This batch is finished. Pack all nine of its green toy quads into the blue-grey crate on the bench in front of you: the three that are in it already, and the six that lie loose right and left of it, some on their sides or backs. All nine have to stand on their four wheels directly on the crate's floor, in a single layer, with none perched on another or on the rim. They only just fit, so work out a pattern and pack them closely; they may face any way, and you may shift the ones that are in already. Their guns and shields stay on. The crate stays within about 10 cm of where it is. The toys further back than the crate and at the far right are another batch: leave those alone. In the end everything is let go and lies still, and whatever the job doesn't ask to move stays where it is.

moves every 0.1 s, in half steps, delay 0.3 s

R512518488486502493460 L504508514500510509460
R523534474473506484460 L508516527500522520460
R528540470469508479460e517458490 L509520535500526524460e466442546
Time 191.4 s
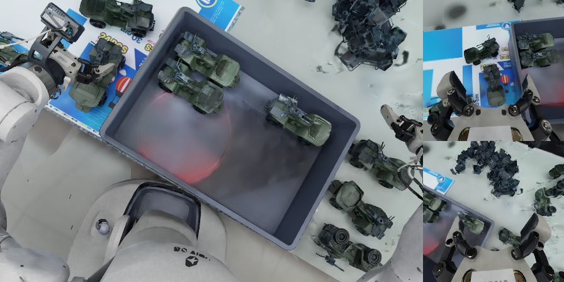C582 R630665280508558581600500491127e622679170 L459687313547557567581502442126e396694217

R526540471468506482461e522444481 L509520535499524522470e467436548
R530542469476492485473 L505522535500524524482
R528540470484476490488 L508522536500524524493
R530542469488470492500 L510520537499524522500
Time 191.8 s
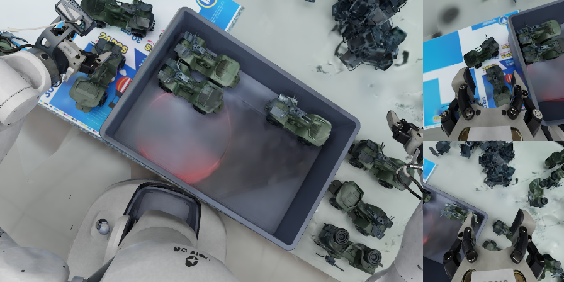C582 R635672274519572567598485488068e624675168 L461690318549565559569513429071e393687224

R530542469489468494500e511474451 L509518535499524522500e507458550
R532542468489468496500e510470454 L508518536499524522500e511460550
R535544467489468494500 L508520536500526524500
R532542468489466496500 L508520538500524524500
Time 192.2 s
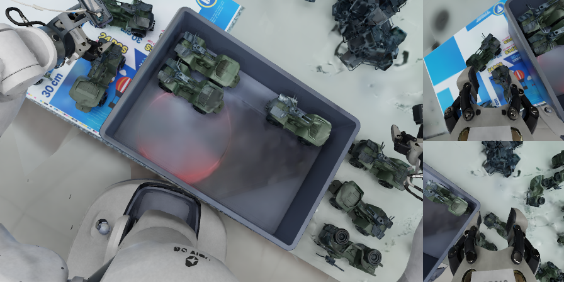C582 R639680269509577564597479512056e626670161 L463694325547573550552523417065e394680234

R530544469489466496500 L512516536501524522500
R530544469491468495500 L512516536501524522500e527466545
R527544468489468496500e503486492 L511518534499524522500e527460545
R529544467489466496500e504484498 L505520535500524524500
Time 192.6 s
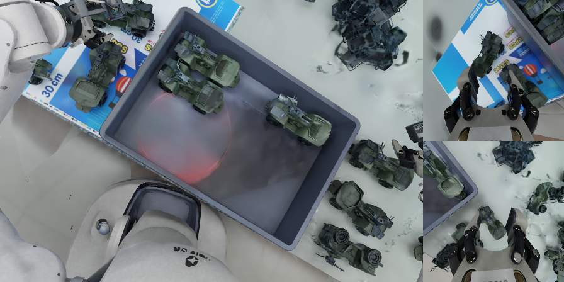C582 R645688262496581559589476539056e627667156 L464699332543580542530531410065e399674243

R527542468491478491500 L510518537499524522500
R516524482496492495500 L510510522499514512500
R505510491497494499500e505400478 L503500507e495470509
R505502498498492501500e501380488 Le486472502
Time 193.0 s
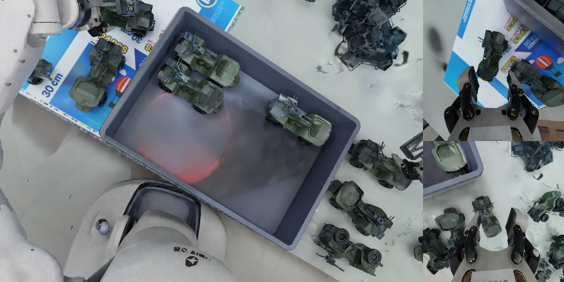C582 R650697256488585552577475558056e628663155 L466703339536587534508534406065e404669251

R516500491496492502500e494354496 L494500501
R523500483496494502500e485338505
R540512467493486499500e454278545 L503506512501508508500
R563518445490482493500e436270573 L507512521499516513500e509428525
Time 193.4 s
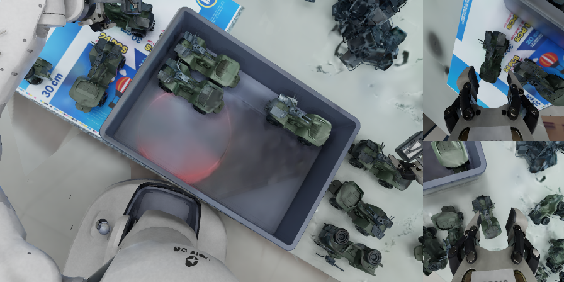C582 R647698258485585551574476562056e628653154 L466703340535587533506534406065e406663254

R591518420486482489500e434296573 L505512522498516516500e511406528
R615498404489492485500e435328556 L485506516501506513500
R618480403491500484500e443364539 L482502508501500508500
R603470416492504486500e454402525 L490502502
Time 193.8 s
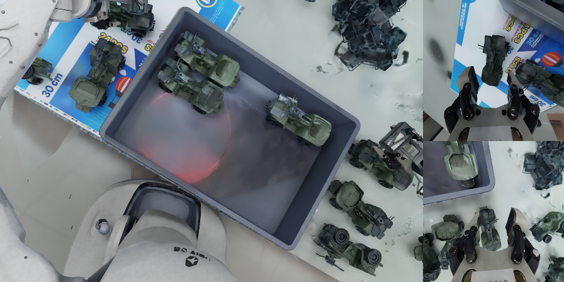C582 R639704264474584548566479572056e626637161 L470705343534589530495533406065e407657256

R572482441492500488500e473452519 L497504508500504504500
R535506471494492492500 L499506512501508506500e514454511
R512516488497490497500 L493506514500506511500
R507512492498492501500 L491506513500504509500
